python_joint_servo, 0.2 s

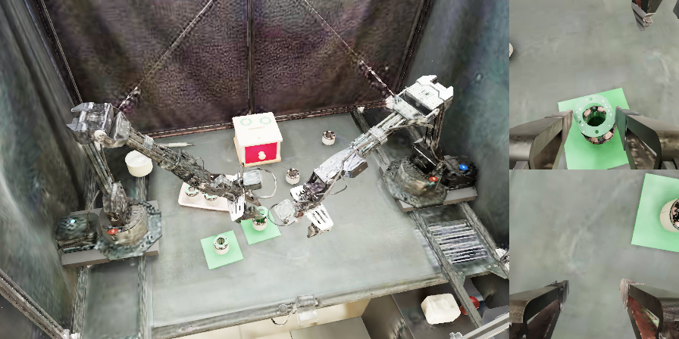R joints 18 16 9 -1 54 1, -134 -40 97, -5 17 -98, 95 30 1, 52. L joints -5 -1 50 -3 -4 3, -39 70 81, -7 -69 -72, -99 10 -1, 41. Camera -703 218 1040, 65 -13 -75, -20 -98 0
right.servo_j([0.309, 0.274, 0.161, -0.022, 0.935, 0.015])
right.gripper.move(0.052)
left.servo_j([-0.086, -0.016, 0.881, -0.050, -0.071, 0.053])
left.gripper.move(0.041)

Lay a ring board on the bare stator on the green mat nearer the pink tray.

right.gripper.move(0.053)
left.servo_j([-0.099, 0.022, 0.889, -0.098, -0.094, 0.097])
left.gripper.move(0.029)
